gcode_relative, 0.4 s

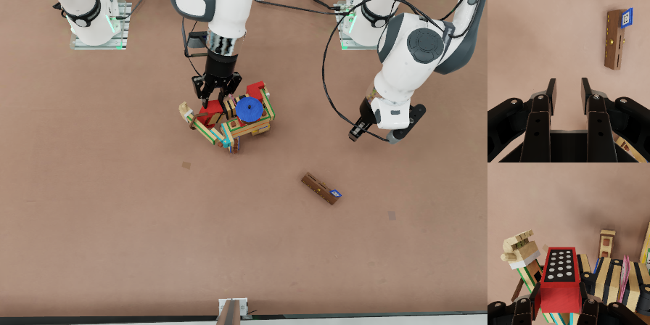R 426 -54 221, 36 -22 -91, -33 88 -34, 45. L 518 356 205, 8 -3 -100, 71 -70 8, 30. Camera 885 16 1050, -32 2 -95, 1 100 2

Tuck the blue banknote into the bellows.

T1 G91 G1 X0.0 Y0.0 Z0.0 A0.0 B0.0 C0.0 S3.8
T2 G91 G1 X43.2 Y-2.9 Z-15.9 A-2.8 B4.2 C0.7 S30.1
